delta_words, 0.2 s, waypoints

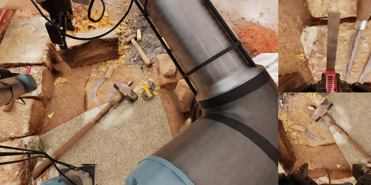R -220 336 368, -14 99 0, 2 0 -100, 87. L -598 663 414, -2 85 52, -100 0 -3, 20. Camera 844, 6 89 46, 100 -7 0

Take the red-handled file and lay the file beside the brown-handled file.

R right 0 tipaway 0 open 1 L down 2 near 2 tipaway 0 close 20
